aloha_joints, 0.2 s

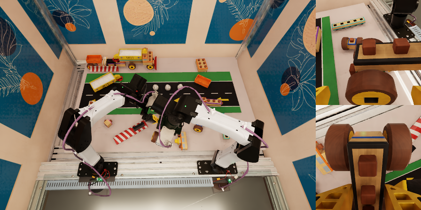R joints 64 85 87 -78 -2 -98, 129 -36 211, 7 24 -97, 30 92 25, 31. L joints -35 96 74 -40 55 59, 228 -21 189, -25 -83 -50, -95 31 -3, 85. Camera -166 -1 943, 50 -1 -87, -1 -100 0
[-0.619, 1.668, 1.289, -0.694, 0.962, 1.024, 0.91, 1.114, 1.481, 1.525, -1.360, -0.032, -1.710, 0.33]

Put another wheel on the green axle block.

[-0.593, 1.662, 1.312, -0.760, 0.986, 1.075, 0.92, 1.116, 1.478, 1.529, -1.349, -0.032, -1.718, 0.00]
